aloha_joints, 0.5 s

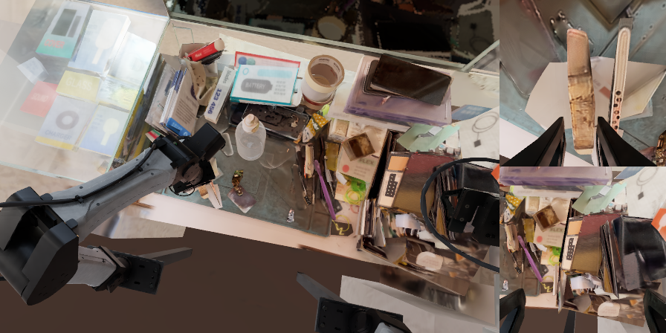R joints -12 76 99 -83 -5 -12, 277 -354 333, 50 -2 -87, 2 -100 3, 98. L joints -29 101 62 -50 -4 -64, 268 172 47, 4 5 -100, 57 -82 -2, 28. Camera 151 0 776, 24 5 -97, 20 -98 0
[-0.511, 1.764, 1.086, -0.881, -0.066, -1.114, 0.29, -0.216, 1.329, 1.726, -1.446, -0.089, -0.215, 1.00]

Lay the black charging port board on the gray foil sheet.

[-0.701, 1.714, 1.183, -1.014, -0.040, -0.740, 0.40, -0.216, 1.329, 1.726, -1.446, -0.089, -0.215, 1.00]
